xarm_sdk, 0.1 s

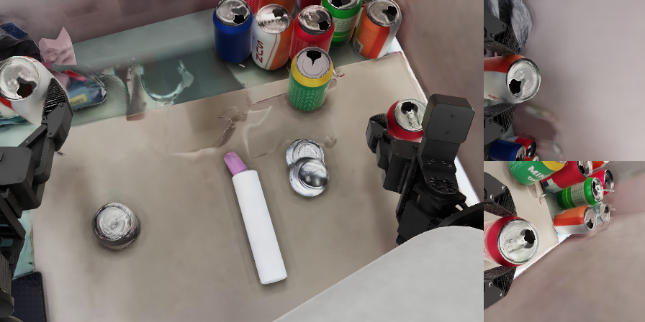R 427 -303 84, 71 -34 -62, -44 -90 0, 62. L 535 198 264, 94 -25 -25, -26 -97 0, 62. Camera 147 35 885, 33 -9 -94, -27 -96 0
right.set_servo_cartesian([427.5, -303.4, 84.0, -180.0, -52.0, -25.9])
right.set_gripper_position(574)
left.set_servo_cartesian([535.3, 197.8, 264.4, -179.6, -75.6, -15.3])
left.set_gripper_position(569)

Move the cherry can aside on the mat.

right.set_servo_cartesian([427.2, -303.2, 83.7, -179.8, -51.8, -26.0])
right.set_gripper_position(850)
left.set_servo_cartesian([535.2, 197.6, 264.2, -179.8, -75.6, -15.1])
left.set_gripper_position(193)
